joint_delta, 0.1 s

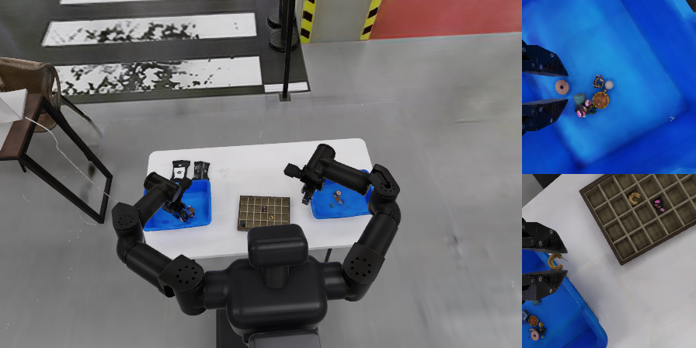R joints -83 -40 91 -93 -76 82 4, 442 -210 117, 1 -2 -100, 81 -58 2, 24. L joints -73 53 -93 -77 72 67 -9, 431 388 26, 0 0 -100, -49 -87 0, 32. Camera -160 44 1437, 50 -3 -87, -7 -100 0

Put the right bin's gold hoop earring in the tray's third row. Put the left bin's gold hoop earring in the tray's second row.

R592611374669247533176490 L506494498510498492499501
